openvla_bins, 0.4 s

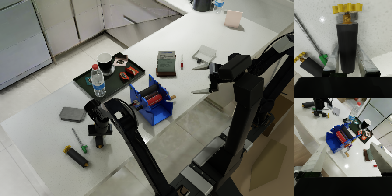R 210 -77 1216, -93 9 37, 3 -95 31, 98. L -232 184 1330, -22 54 81, 96 -2 28, 36. Camera 1148, 0 -66 -75

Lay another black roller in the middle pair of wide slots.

128 128 128 128 128 128 255 133 82 77 129 137 150 58
